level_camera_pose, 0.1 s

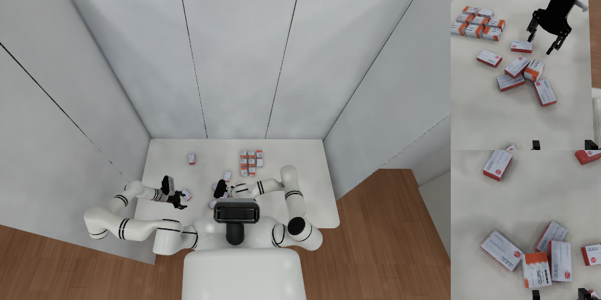R -8 1300 454, -19 94 30, 36 -22 91, 51. L -255 1237 398, 53 84 11, 21 0 -98, 59. Camera 1396, -2 87 50, 100 2 0
R498825364481594530536478591051 L436809350553584511521500402059

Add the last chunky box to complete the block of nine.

R496825362481594529531478592053
